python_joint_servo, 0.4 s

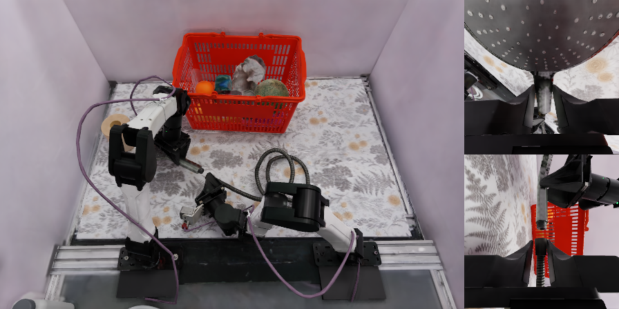R joints 78 128 50 73 43 -80, 238 123 81, 82 57 -7, 12 -5 99, 24. L joints -13 119 98 -83 -11 -74, 319 230 87, -19 23 -95, 83 -49 -29, 31. Camera -185 28 947, 51 1 -86, -1 -100 -3
right.servo_j([1.359, 2.242, 0.877, 1.265, 0.743, -1.392])
right.gripper.move(0.024)
left.servo_j([-0.229, 2.075, 1.706, -1.455, -0.186, -1.284])
left.gripper.move(0.031)

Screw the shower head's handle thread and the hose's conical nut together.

right.servo_j([1.324, 2.264, 0.913, 1.266, 0.673, -1.400])
right.gripper.move(0.000)
left.gripper.move(0.000)
